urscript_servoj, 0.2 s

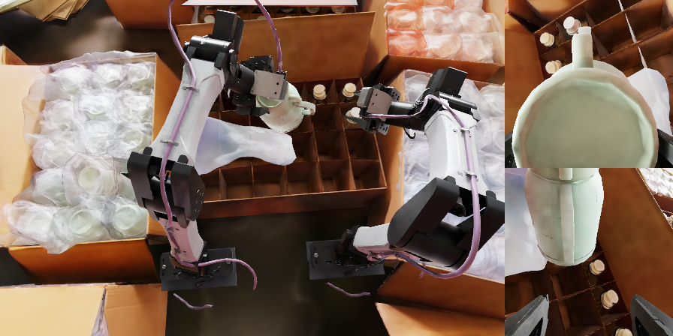R joints -28 87 69 -49 -57 -99, 349 -233 504, 57 65 -50, 81 -34 48, 56. L joints -18 110 109 -66 34 89, 389 -16 523, 14 -63 -76, -88 28 -39, 86. Camera -15 48 1099, 34 -2 -94, -7 -100 -1
servoj([-0.4824, 1.5236, 1.1979, -0.8621, -0.9994, -1.7196]) # right
rq_move(95) # right
servoj([-0.3195, 1.9144, 1.8976, -1.1456, 0.5876, 1.5598]) # left
rq_move(12) # left

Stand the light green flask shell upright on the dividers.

servoj([-0.3871, 1.5553, 1.1508, -0.7298, -0.9859, -1.6347]) # right
rq_move(99) # right
servoj([-0.3260, 1.8949, 1.9281, -1.1278, 0.6479, 1.5830]) # left
rq_move(127) # left
